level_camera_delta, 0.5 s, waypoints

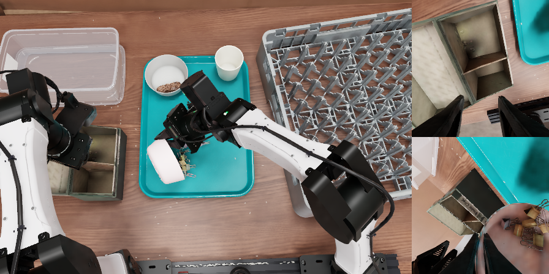R -115 778 244, -78 61 -11, 53 57 -63, 9. L -287 717 187, 0 100 0, 96 0 -30, 41. Camera 906, -1 95 30, 100 1 0

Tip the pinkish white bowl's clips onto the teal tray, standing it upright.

R569473513497497517491 L500500500500500500499
